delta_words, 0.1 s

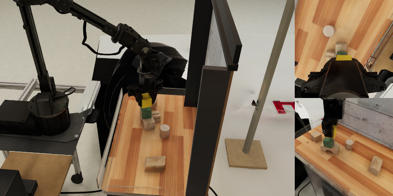R -3 513 659, 1 100 -1, -94 0 -34, 28. Camera 613, 0 61 79, 100 -1 0

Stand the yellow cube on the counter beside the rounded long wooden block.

R left 13 down 5 near 27 tipaway 0 close 14
